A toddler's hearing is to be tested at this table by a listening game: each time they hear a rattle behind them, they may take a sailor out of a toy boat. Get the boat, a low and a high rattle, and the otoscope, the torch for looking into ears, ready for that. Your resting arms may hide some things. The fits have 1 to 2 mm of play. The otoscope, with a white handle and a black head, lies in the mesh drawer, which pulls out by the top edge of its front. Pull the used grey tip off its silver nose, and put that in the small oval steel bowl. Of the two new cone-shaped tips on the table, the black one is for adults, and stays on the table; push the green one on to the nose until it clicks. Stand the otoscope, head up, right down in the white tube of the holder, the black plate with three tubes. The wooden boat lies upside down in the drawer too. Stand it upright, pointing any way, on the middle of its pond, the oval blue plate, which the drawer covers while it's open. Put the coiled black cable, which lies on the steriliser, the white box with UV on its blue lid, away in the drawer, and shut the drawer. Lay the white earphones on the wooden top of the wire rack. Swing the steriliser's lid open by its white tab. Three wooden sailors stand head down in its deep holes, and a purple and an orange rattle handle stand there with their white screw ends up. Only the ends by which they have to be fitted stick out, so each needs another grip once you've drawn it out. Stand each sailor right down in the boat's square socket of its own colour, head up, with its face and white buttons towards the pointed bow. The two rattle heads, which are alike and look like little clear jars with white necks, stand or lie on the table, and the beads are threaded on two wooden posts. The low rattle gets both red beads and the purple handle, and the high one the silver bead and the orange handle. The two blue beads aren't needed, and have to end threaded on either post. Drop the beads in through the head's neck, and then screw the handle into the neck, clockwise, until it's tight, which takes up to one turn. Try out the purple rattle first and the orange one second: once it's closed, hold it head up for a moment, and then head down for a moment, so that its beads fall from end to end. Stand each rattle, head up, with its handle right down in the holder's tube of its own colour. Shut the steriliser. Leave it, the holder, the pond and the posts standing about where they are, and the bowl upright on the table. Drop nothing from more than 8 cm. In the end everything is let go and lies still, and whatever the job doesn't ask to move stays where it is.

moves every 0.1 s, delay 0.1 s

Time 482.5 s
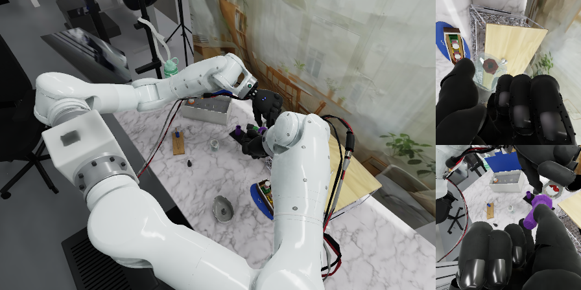C553 R531644368535552578575435510014e524609257 L545658395514599499594486470040e433645418

L500498500
hold
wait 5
R502501502
R504501505
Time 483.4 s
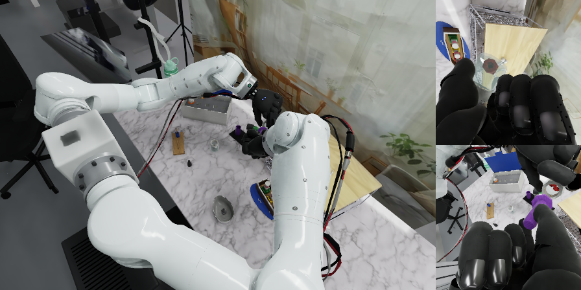C553 R531644368535552578575435510014e524609258 L545658395515599499594486470040e433645418

R504502504
R504502504500501499490
R505502505e501492503
R503502504e501490503
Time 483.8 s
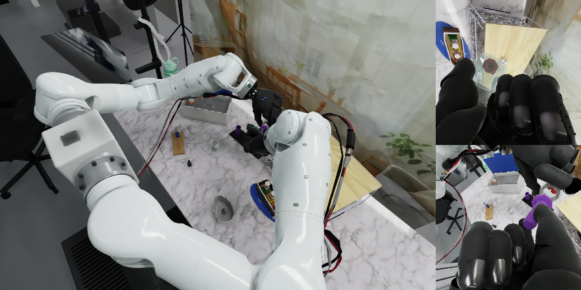C553 R533645371536552578575434509014e525608260 L545658395515599499594486469040e433645418

R504501503
R505501505
R504501505
R503501504
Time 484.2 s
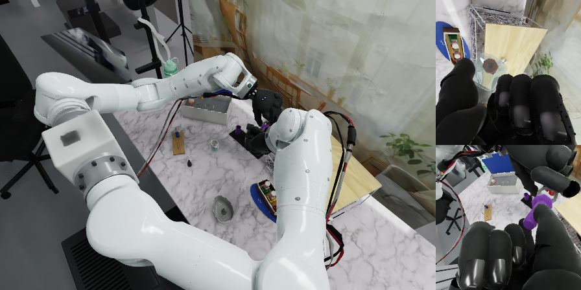C553 R534645372536552577575434509014e525606261 L545658395515599499594486469040e433645418

R504502504
R504503505e501492504
R503504505e501490504
R503504504
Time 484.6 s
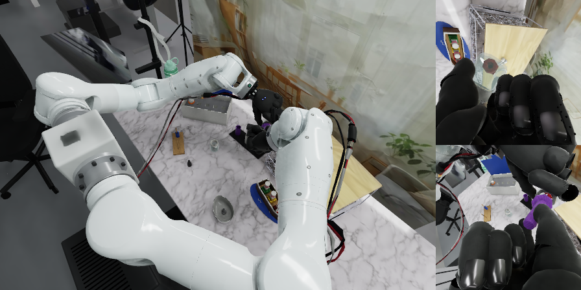C553 R536646374536552577575434509014e526605263 L545658395515599499594486469040e433645418

R503504505
R503503504
R503504504
R503505505
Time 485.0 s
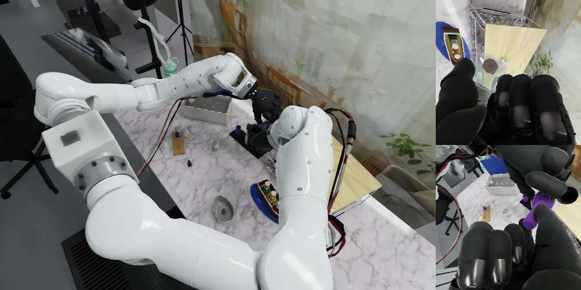C553 R536647376536552577575434510014e526604265 L545658396515599500594486470040e433645418

R503504505e501493504
R500500500 L500500498
R500500500 L500499498
hold
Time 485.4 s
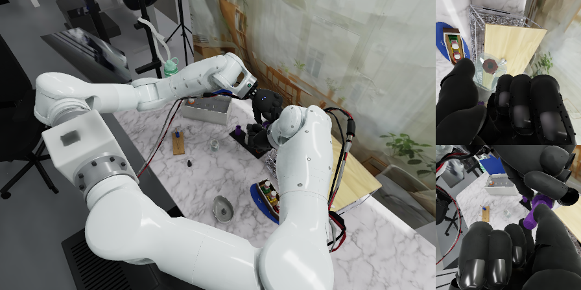C553 R536648377536552577575434509014e527602266 L545658395515599499594486470040e433645418

hold
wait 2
R500500500502502504490
R500500500503504507490
R501501500505507511490
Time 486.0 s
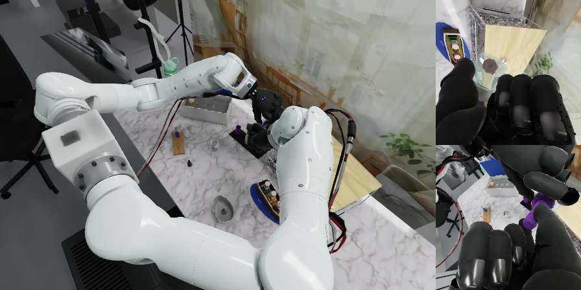C553 R536648377536552577578438506014e526603265 L545658396515599500594486470040e433645418

R501501500507509514490
R501501499508510515490
R501501499507511515490
R500501499507510514490
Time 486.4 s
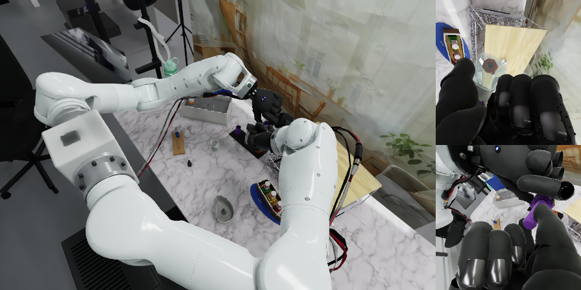C553 R536648377535552578588454491014e525606261 L545658396515599500594486470040e433645418

R500501499507510514490
R501501499507510515490
R501501499507510515490
R501501499507510515490
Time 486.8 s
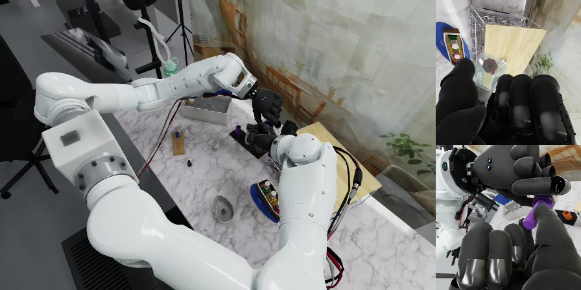C553 R536648377535552578594479472014e523609256 L545658396515599500594486470040e433645418

R500501499507510515490
R500501499507510514490
R500501499507510515490
R501501499507510515490
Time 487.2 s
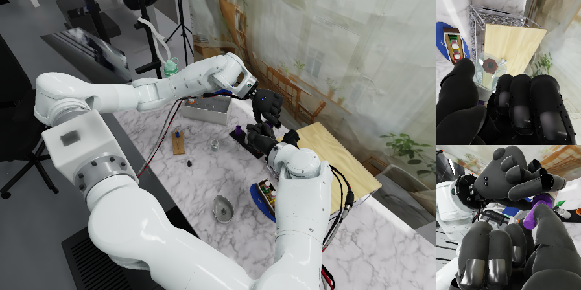C553 R536648378535552578591500459014e522612253 L545658395515599500594486470040e433645418

R501501499507510515490
R500501499507510515490
R500501499507510514490
R500501499507510514490
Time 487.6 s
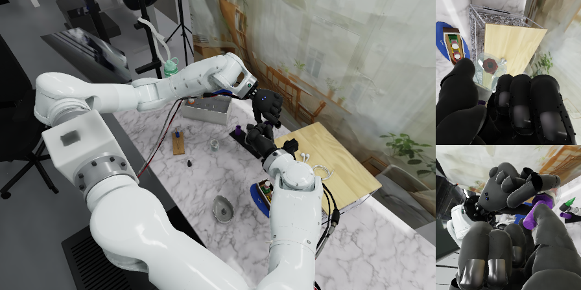C553 R537648378535552578580527447014e520614250 L545658395515599499594486470040e433645418

R500501499507510515490
R500501499507510515490
R500502499507510515490
R500502499507510515490
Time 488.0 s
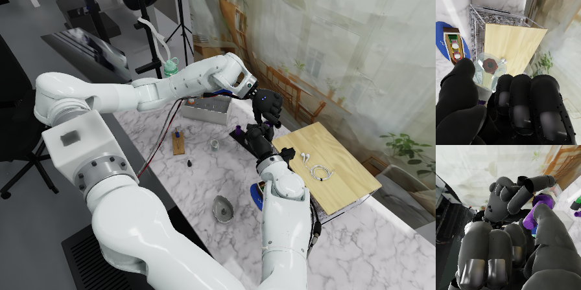C553 R537648378535552578566546441014e518616248 L545658395515599499594486470040e433645418

R500502499507510515490
R500502499507510515490
R499502499507509515490
R499502499507509515490
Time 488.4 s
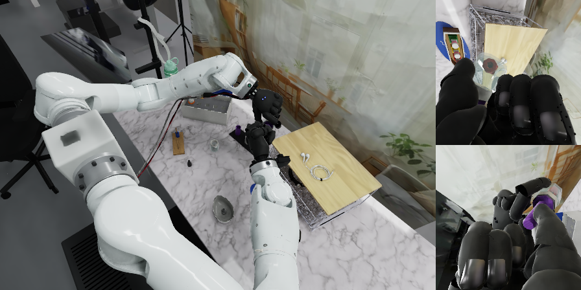C553 R537648378535551579541567439014e518618247 L545658395515599499594486470040e433645418

R499502499506510515490
R499502500506510516490
R499502500507509516490
R499502500507509515490
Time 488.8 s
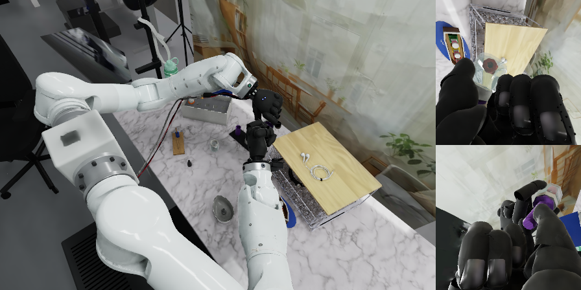C553 R537648378534551579516580442014e518621248 L545658395515599499594486469040e433645418

R498502500507509515490e499513503
R498502500507510515490e499515503
R498502500507510516490
R498502500507509516490
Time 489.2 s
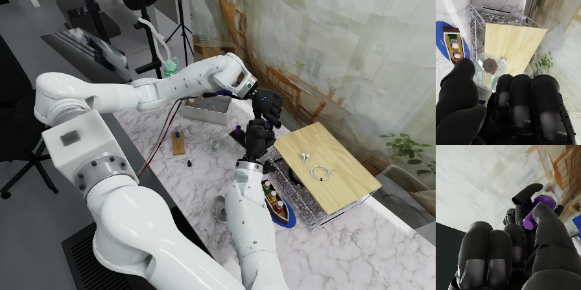C553 R537648378535551579493585448014e518624249 L545658395515599499594486469040e433645418

R499501500507509515490
R499501500507509515490
R498501501507510515490
R498501501507510515490e496523508
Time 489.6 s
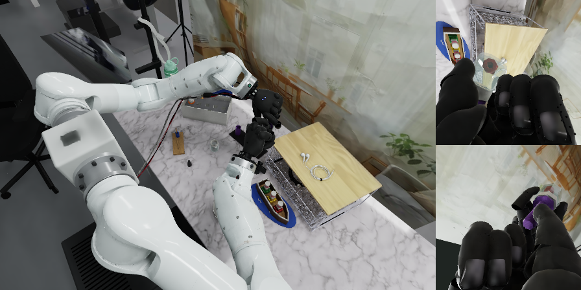C553 R537648378535551579467585460014e518629253 L545658395515599499594486469040e433645418

R499501500507509516490e488534504
R499501499508509516490
R499500499508510515490
R499501500508510516490
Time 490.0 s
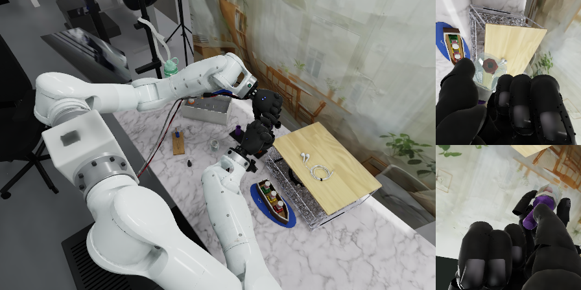C553 R537648378535551579442578476014e513643257 L545658395515599500594486470040e433645418

R500500500508510516490
R500501500508510516490
R500501500508510516490e471540520
R500501500508510516490e470537523
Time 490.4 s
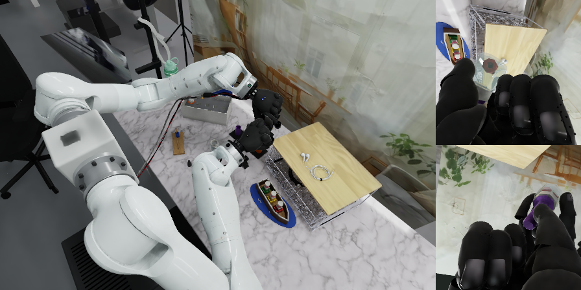C553 R537648378535550579423564493014e504658263 L545658395515599500594486470040e433645418

R500501499508510516490
R500501499508510516490
R500501500508510516490e469526531
R501501500508510515490e465526534
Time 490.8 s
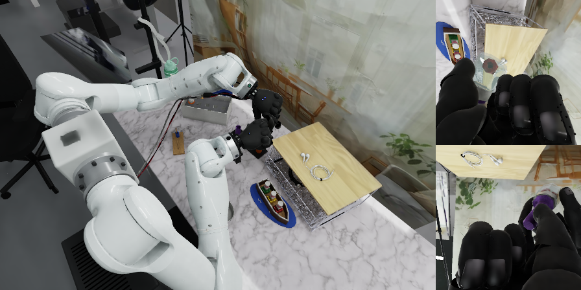C553 R537648378536550579411545511014e493670274 L545658395515599499594486469040e433645418

R501502500508510516490
R501502500508510516490
R500500500500500500490
R500500500500500500490
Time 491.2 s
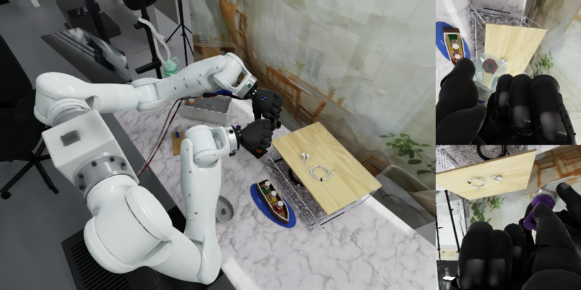C553 R537648378535550579407530522014e484676285 L545658395515599500594486470040e433645418

R500501499501502503490
R500500501502501502490
hold
hold
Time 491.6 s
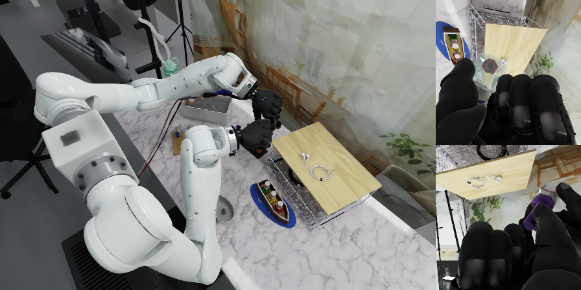C553 R537648378536550579407528524014e484676285 L545658395515599499594486470040e433645418

R501500499500501502491
R501500499501502504491
R502500499502504506491e473509521
R502501499503505508491e464510528
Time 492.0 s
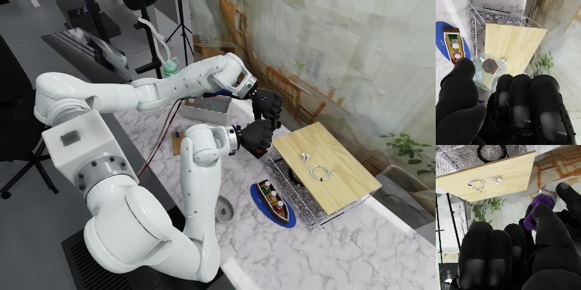C553 R537648378535550579407524526014e482677287 L545658395515599499594486470040e433645418

R502503497504506510491
R500500500500500500491
R500500500500500500491
R500501498
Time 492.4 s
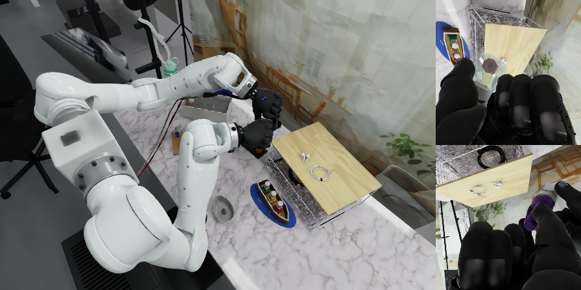C553 R537648378535550579406518530014e474679293 L545658395515599499594486470040e433645418

hold
hold
hold
L500500500500500500526
L500500500500500500526
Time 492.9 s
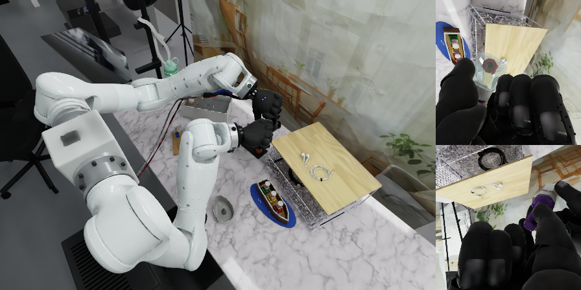C553 R537648378535551579406516531014e474679294 L545658395515599499594486469040e433645418

L500500501500500500518
L500501501
hold
hold
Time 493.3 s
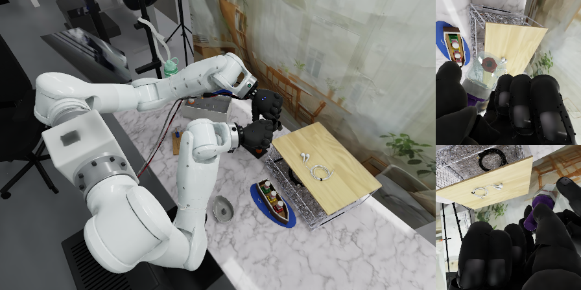C553 R537649378535551579406516531014e473679294 L545658395515599499594486469059e433645418

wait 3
L501490508499499500500
L502479515
R500499500504498501491e482503503 L499478519493496499500
R500499500508496503491e477504500 L495483519487494499500e489494514
R499500497513495506491 L492491520485493500500e484498515
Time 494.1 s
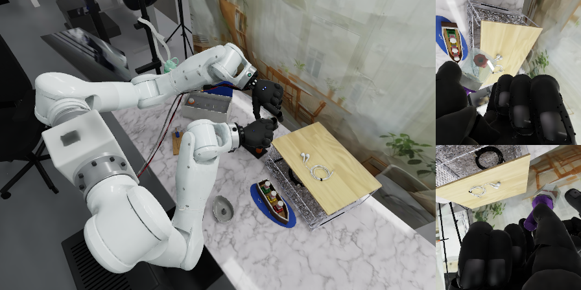C553 R537648379531547583405513528014e469680293 L544650400516598488595481475059e432643420

R500498496515495506491 L491492521485492500500
R502497495516495506491e474503493 L491492518483492500500
R501497495516494506491e462503501 L490494518483492501500
R501499494517494507491 L489495518483492500500
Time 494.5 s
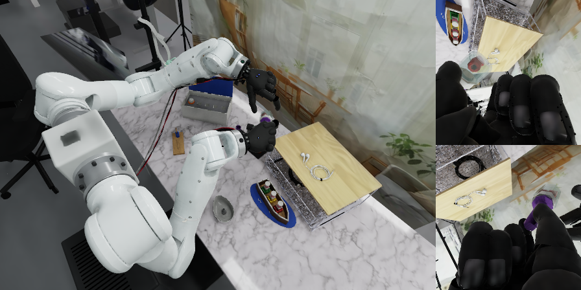C553 R537646379518528594402498519014e461680290 L540646407519592467597477490059e426645424

R502499494516494507491 L489495518483492500500
R502499495516494507491e474498503 L487498517483492500500
R502499495516495506491e475498505 L486500516483493499500
R502500495516495507491 L483504515483493499500
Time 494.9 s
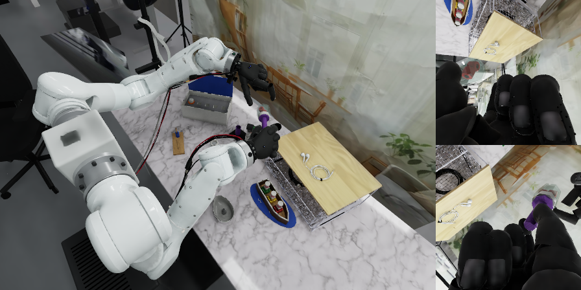C553 R536645378506505600401485507013e451680291 L535644413525581447596474506060e418650424

R502500496516494507491 L481507515483492499500
R502500496516494507491 L476512513483492498500
R502501496515494507491 L473516512483493498500
R502501497514494506491e497500496 L471522510484494498500
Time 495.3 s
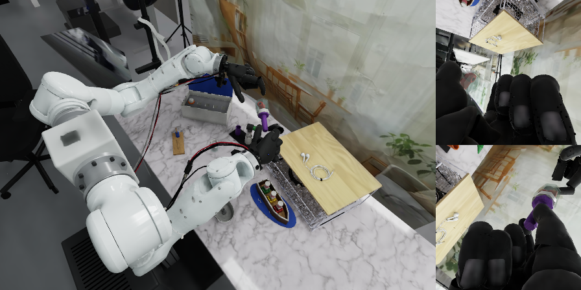C553 R536643377497481598403475492013e445679292 L527647418534564432594474523060e407658422

R501500498514494505491e500501493 L470525508485494498500
R501502498509496504491 L476522505489495499500
R501502499508497504491 L477522504491496499500
R499499500510495504491 L474522504490496497500
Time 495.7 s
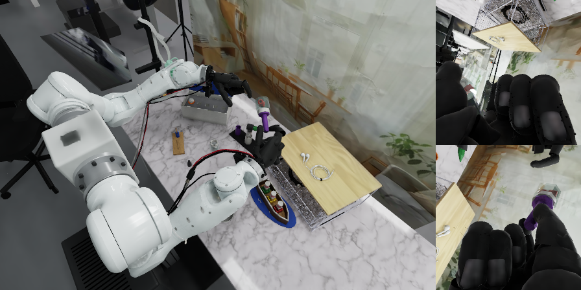C553 R537642376492464593406472481013e444679291 L517654420542550424591475534060e393666417

R500501499511495505491e503501494 L471527504489495498500
R501500499511496505491e505502491 L470528503488495498500
R500501500510495504491 L470527503488496497500
R499500500510495504491 L470528504489496498500
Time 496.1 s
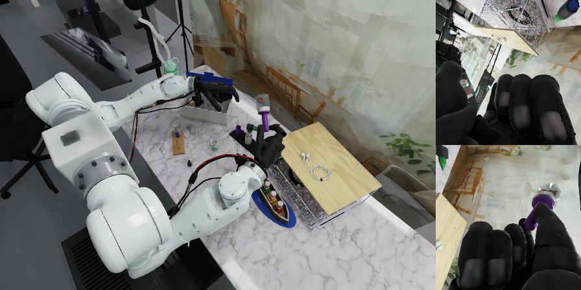C553 R537641376489451586409469471013e444679291 L507662421549536421587476542060e383670411

R501500499511495504491 L471527504489495498500
R500498500511495504491e505501497 L471527504489495498500
R501499500509496504491e506502494 L474524503489496498500e477501486
R499500501506497502491 L483517501493497499500
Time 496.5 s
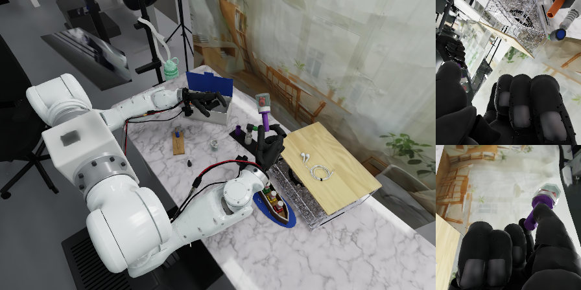C553 R537641375487437577414469460013e444679291 L496672422555521419583479551060e373672403

R499499501507496502491 L486515501495498500500
R499498501508496503491 L486512502495498499500
R501499500507497503491 L487512502495498499500
R500498500507497502491e506501494 L490509501495498499500
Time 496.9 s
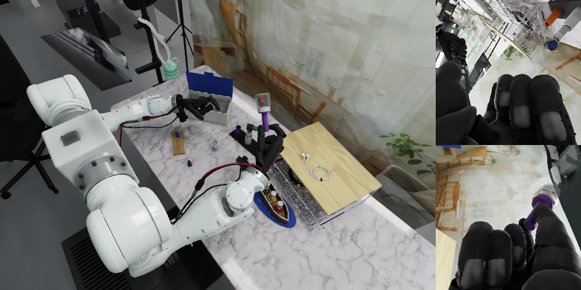C553 R536641375486429569417470453013e445680291 L489677423558513420581482556060e368672400

R500498500506497502491e507502492 L492508500496499499500
R498499502509495503491 L495505500
R498497501514493505491 L499502500
R500497500516492506491
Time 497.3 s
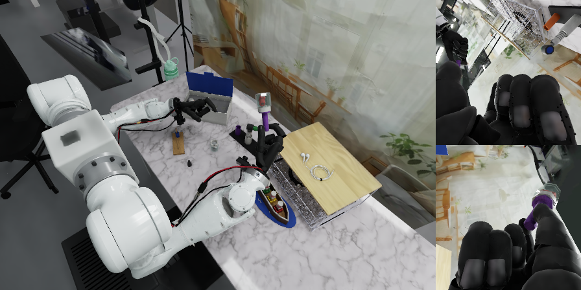C553 R536640375486419556422474443013e447680291 L487680423559510420580483557060e366672398

R501497500517493506491
R501497500517493506491e508501503
R500498501516492507491e510501500
R499498502515492506491
